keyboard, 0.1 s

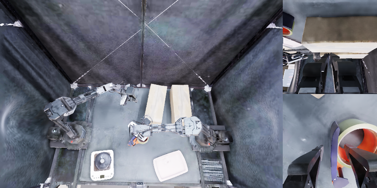R 0 1090 196, 8 99 9, 73 0 -68, 39. L -19 948 397, 76 62 -18, 23 1 97, 0. Camera 1143, 2 90 43, 100 -2 0

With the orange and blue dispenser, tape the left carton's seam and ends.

R> f3 x1
